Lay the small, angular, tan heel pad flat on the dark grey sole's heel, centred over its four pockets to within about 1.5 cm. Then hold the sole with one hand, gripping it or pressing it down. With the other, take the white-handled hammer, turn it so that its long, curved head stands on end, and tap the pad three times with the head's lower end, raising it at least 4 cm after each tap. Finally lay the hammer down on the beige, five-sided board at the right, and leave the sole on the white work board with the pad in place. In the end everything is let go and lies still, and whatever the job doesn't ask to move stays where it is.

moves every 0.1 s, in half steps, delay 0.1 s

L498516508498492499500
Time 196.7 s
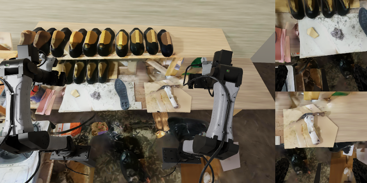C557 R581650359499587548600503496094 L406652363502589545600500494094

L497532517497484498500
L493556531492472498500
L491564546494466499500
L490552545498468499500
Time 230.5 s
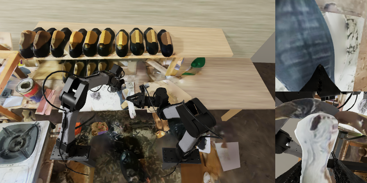C557 R491682356401505512506598517042 L482726400531592524594466508000

R502394508535500519490 L487536495495498504500
R502424508527500513490 L487536495495498504500
R501456505517500510490 L487536495495498504500
R502484504510500506490 L487536495495498504500
R502512504502500501490 L487536495495498504500
R502540504494500499490 L487536495495498504500
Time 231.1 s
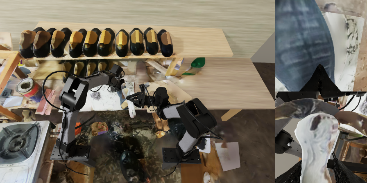C557 R491682356401505512507598516042 L482726400531592524594466508000

R502554504490500497490 L487536495495498504500
R501526505497500501490 L487536495495498504500
R501518505499500502490 L487538495495498504500
R502532504494500499490 L487538495495498504500
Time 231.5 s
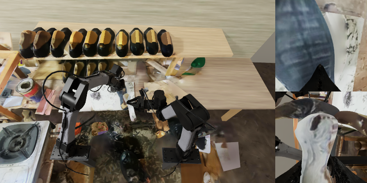C557 R492694355401512511512599505042 L482725400531592524594466508000

R503562502485500494490 L487538495495498504500
R504558500483502493490 L487536495495498504500
R507564500477502489490 L487538495495498504500
R510570499469504486490 L487538495495496504500
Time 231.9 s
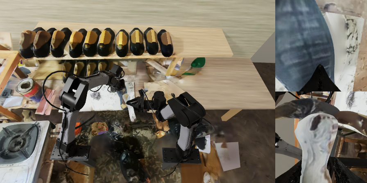C557 R491695355401508509509599511042 L482725400532592524594466508000

R510540503476506490490 L487538495495496504500
R508506507485506494490 L487538495495498504500
R506478510492506498490 L487538495495498504500
R506480510490506497490 L488538493495498504500
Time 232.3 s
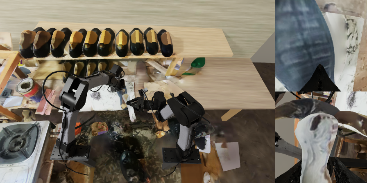C557 R491695355401508509509599512042 L482725400532592524594466508000

R504452509501504503490 L487538495495498504500
R504424509511504509490 L487536495495498504500
R504396509522504513490 L487536495495498504500
R502394508526502515490 L487538495495498504500
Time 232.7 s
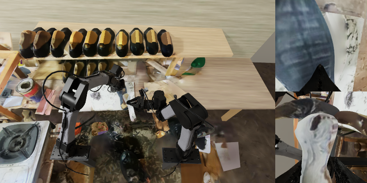C557 R491694355401511510512599508042 L482725400532592524594466508000

R501372510537500520490 L487538495495498504500
R500358512544500524490 L487536495495498504500
R499340513549500527490 L488538493495498504500
R496352514546500525490 L487536495495498504500
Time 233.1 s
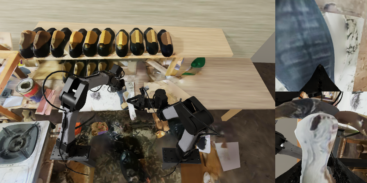C557 R492687355401508511509599512042 L482726400532592524594466508000

R497372512541500522490 L487538495495498504500
R519404518536502502490 L483522490495498504500
R541424529534504485490 L479508488495498504500
R558430539537504473490 L473484482495498504514
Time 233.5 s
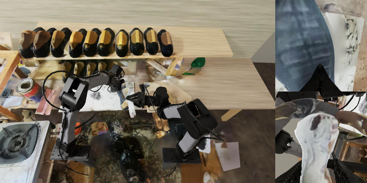C557 R492681356401507513509598517042 L482726400532592524594466508000

R565434543541504466490 L466458475497498505505
R564452533535498460490 L453438465497500510506
R564468521528496456490 L440418460499502513500
R566476518525496454490 L434404459508506518519
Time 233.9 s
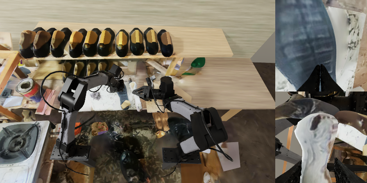C557 R502679364405525520529592525042 L481724397532592522594466508006

R569474517525496454490 L428404453513512521515
R569466517526496455490 L420416446514516527523
R567464521526496455490 L417426444515518530516
R567476523525496457490 L414430445514518531525
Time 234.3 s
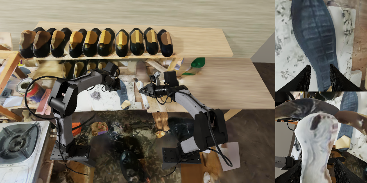C557 R512682368416549523554580527042 L474712392527593526596471502033

R567492528521496457490 L414430445516518532517
R568508531518498457490 L414430445516518532524
R568516535516500456490 L412432444516518532516
R567514537519500456490 L412434444516518532524
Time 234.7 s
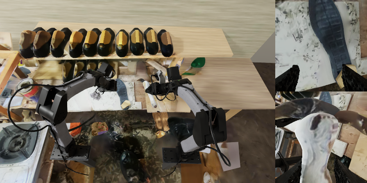C557 R523688372432568527573562529042 L465704385520593531598482491065

R566510546521500457490 L411436443515518534517
R566506550523500458490 L419444448514516531518
R569506557524502456490 L428450453511514529509
R570506558524504456490 L444466465507508523505
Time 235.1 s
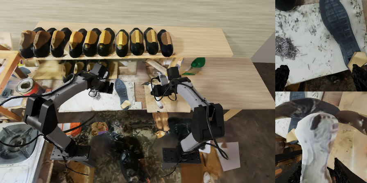C557 R533697375451583528586541530042 L457696379513592537598493482092

R571508560522504455490 L455480474503504518500
R574508564523506453490 L464488479501502514500
R572506568524506456490 L467488481500502512500
R556488563526506467490 L469486482501500510500
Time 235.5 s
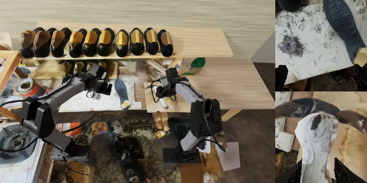C557 R543706377473592530594518530042 L454694378510592539598498479094

R550484562526504471490 L471486483499500509500
R544482559526504476490 L471486483499500509500
R542488555523504476490 L471484483499500509500
R539492548519504479490 L472484484500500507500
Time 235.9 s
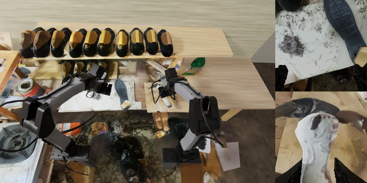C557 R549709382487593534595502530042 L454695378510592538598499479094

R534488541517504482490 L472484484500500507500
R532486537516504484490 L474484485502500508500
R529486533515504486490 L474484485502500508500
R529488533515506486490 L474484485500500507500
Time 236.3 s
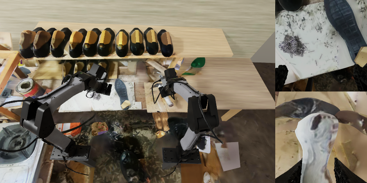C557 R552711384495593537595494529042 L454695378510592538598499478094

R527490532514506488490 L474484485500500507500
R527490532514506488490 L474484485500500507500
R523484532513504489490 L474484485500498507500
R519480530514504492490 L474484485500498507500
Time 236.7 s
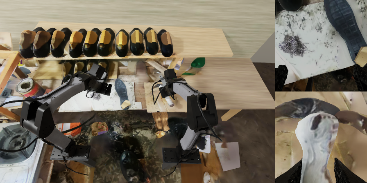C557 R554713385500593537595489528042 L454695378509592538598499478094

R516476528515502495490 L478484487503498506500
R514474527515502495490 L479484488503500506500
R514474527514502496490 L481484489503500506500
R515476525514504496490 L481486489
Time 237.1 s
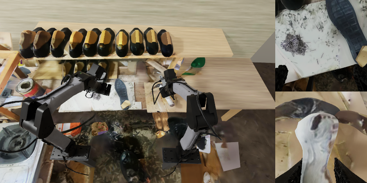C557 R555714386501593538595487528042 L453694377509592538598500479094

R515476525514504496490 L482486487
R514476524514504496490 L484486488
R514474524514504496490 L484486488
R514474524514504496490 L484486488
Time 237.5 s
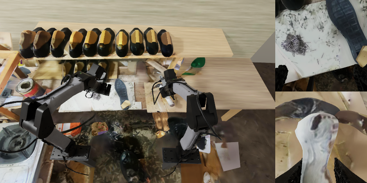C557 R555714386501593538595487529042 L453694377508592538598500479094

R513474526514504496490 L484486488
R514474524514504496490 L484486488
R513474526514504496490 L484486488
R514474524514504496490 L484486488
R513474526514504496490 L485488489
R513474526513504498490 L490496494
R513474526513504498490 L493502496
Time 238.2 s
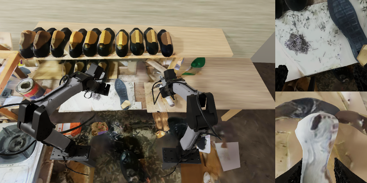C557 R555714386501593538595487528042 L451692376507592540598502479094

R513474526513504498490 L495506497
R513474526513504498490 L497506498
R513474526513504498490 L497504498
R512474523513504498490 L498504499
R510476522511502497490 L498504499
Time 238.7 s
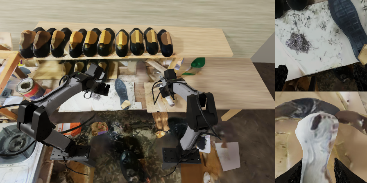C557 R555714386502592538595487528042 L451692376507592539598502478094

R506478517508502498490
R503478515508500498490 L498504499
R501478514507500500490
R501478514507500500490
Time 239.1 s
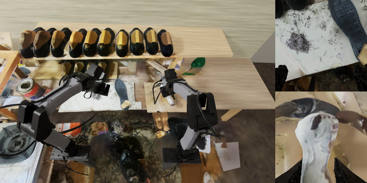C557 R556713387503592540595485527042 L451692376506592539598502478094

R503500515507500500490
R503520515507500500490
R504540516507500500490
R506560510
R507568504
R505564508
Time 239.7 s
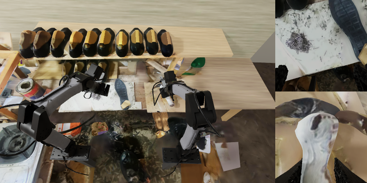C557 R556720388503591541595485527042 L451692376506592539598502479094

R505548512506500501490
R504536516509500501490
R503528511
R502526501
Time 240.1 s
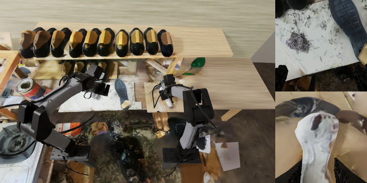C557 R557726389503590543595484526042 L451692376506592539598502479094

R502526501500500500540
R502526501500500500540
R503526499497500501538
R505534480488500500507
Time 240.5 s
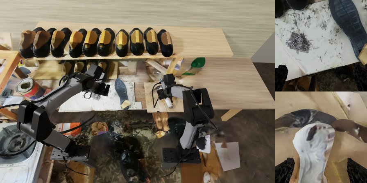C557 R557724393503587549595483525080 L451692376506592539598502479094

R507540469484500500500
R506540466482500499500
R504542465482500499500
R503542463480500498500
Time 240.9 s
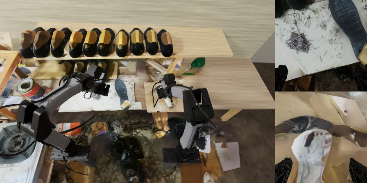C557 R557724395503586551595483524085 L451692376506592539598502479094

R502524457480500498500
R502506453480500498500
R498472443479498499500
R496438435481498501500
